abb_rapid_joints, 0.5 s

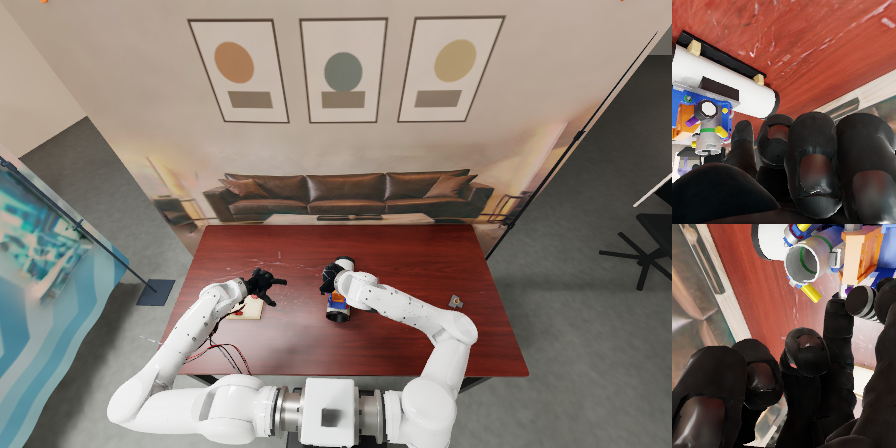R joints -29 -57 30 -119 -49 -10 62, 406 -12 314, -4 -29 -96, -82 -53 19, 13, tips -47 -142 167, -21 -160 156, -30 -151 102, -14 -149 95, -2 -130 70. L joints 100 -14 -90 -112 26 -23 -16, 412 254 247, -14 -40 -90, 94 -34 0, 73, tips -57 112 204, -35 196 198, -1 133 118, 2 131 100, 14 126 83. Camera -71 -30 1282, 63 4 -77, 4 -100 -2
T_ROB_R: MoveAbsJ [-28.9,-57.2,29.6,-119.0,-48.8,-9.9,62.5], vmax, fine, tool0;
T_ROB_R: g_MoveTo 13.3;
T_ROB_R: Set_thumb [-47.4,-142.4,166.6];
T_ROB_R: Set_index [-21.4,-160.3,156.3];
T_ROB_R: Set_middle [-30.2,-150.7,101.8];
T_ROB_R: Set_ring [-13.8,-149.1,95.1];
T_ROB_R: Set_little [-2.5,-130.1,69.8];
T_ROB_L: MoveAbsJ [99.8,-14.3,-90.0,-112.4,26.3,-23.1,-16.3], vmax, fine, tool0;
T_ROB_L: g_MoveTo 73.2;
T_ROB_L: Set_thumb [-57.2,112.4,203.8];
T_ROB_L: Set_index [-34.6,196.3,198.4];
T_ROB_L: Set_middle [-0.9,133.1,117.8];
T_ROB_L: Set_ring [2.3,131.3,99.7];
T_ROB_L: Set_little [14.2,125.9,83.2];

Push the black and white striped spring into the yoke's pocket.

T_ROB_R: MoveAbsJ [-27.4,-59.8,28.2,-119.9,-48.7,-10.5,64.7], vmax, fine, tool0;
T_ROB_R: g_MoveTo 6.6;
T_ROB_R: Set_thumb [-47.4,-142.5,166.6];
T_ROB_R: Set_index [-21.5,-160.5,156.4];
T_ROB_R: Set_little [-2.6,-130.1,69.5];
T_ROB_L: g_MoveTo 75.2;
T_ROB_L: Set_thumb [-57.1,112.5,203.9];
T_ROB_L: Set_index [-33.8,195.4,198.4];
T_ROB_L: Set_ring [2.2,131.4,99.6];
T_ROB_L: Set_little [14.3,125.8,83.4];
